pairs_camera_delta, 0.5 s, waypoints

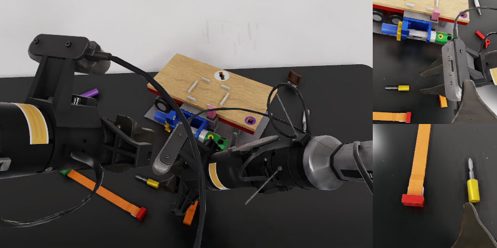R -29 99 573, -62 22 75, 42 -72 55, 31. L -61 14 363, 51 2 86, 84 19 -50, 32. Camera 567, -3 -62 -78

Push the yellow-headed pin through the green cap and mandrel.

R: position x=-27 y=+21 z=+45 rotation rx=-0.3 ry=+0.0 rz=+0.0 grip=+1 | L: position x=-1 y=-1 z=+0 rotation rx=+0.2 ry=-0.1 rz=+0.1 grip=+1
